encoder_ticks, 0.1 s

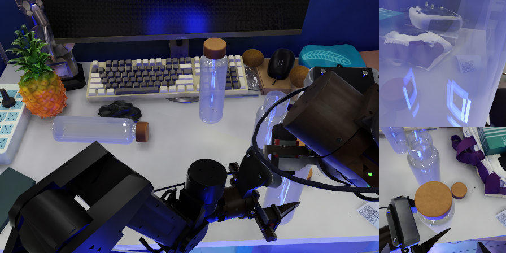R joints 52 74 78 -69 39 54, 252 -151 267, 68 -12 -72, -17 -98 0, 73. L joints -47 132 63 58 31 5, 309 -161 72, 19 -97 -16, -98 -20 3, 63. Camera -25 56 625, 69 -8 -72, -11 -99 0
2642,2893,2937,1258,2487,2663,73,1514,3547,2761,2706,2397,2109,63

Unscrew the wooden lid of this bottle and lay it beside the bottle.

2637,2891,2924,1268,2501,2658,74,1514,3559,2769,2726,2408,2112,22
